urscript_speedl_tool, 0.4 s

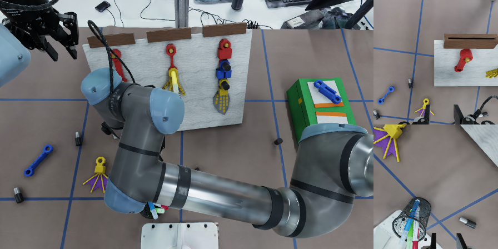R -87 624 107, 23 92 -33, 64 11 76, 34. L -274 386 312, 1 100 -3, 99 0 15, 39. Camera 797, 1 94 35, 100 -2 0

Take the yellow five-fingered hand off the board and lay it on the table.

speedl(in_tool([0.046, 0.146, -0.040, -0.48, 1.20, 0.29]), a=5) # right
rq_move(131) # right
speedl(in_tool([0.002, -0.001, -0.001, 0.00, 0.00, 0.00]), a=5) # left
rq_move(143) # left
